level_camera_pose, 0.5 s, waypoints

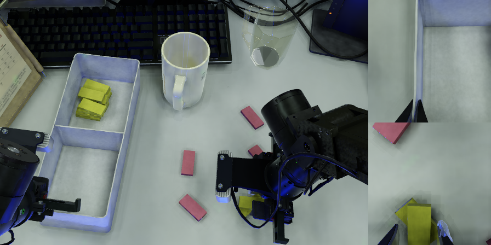R 147 689 263, -25 97 1, 8 1 100, 33. L -196 651 264, 7 83 56, 99 0 -13, 2. Camera 711, 4 86 51, 100 -4 0
R537672316475597501508501600033 L451663316507583556599500487002

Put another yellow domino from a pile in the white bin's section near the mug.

R537673316475597501508501600010 L451663316507583556599500487000
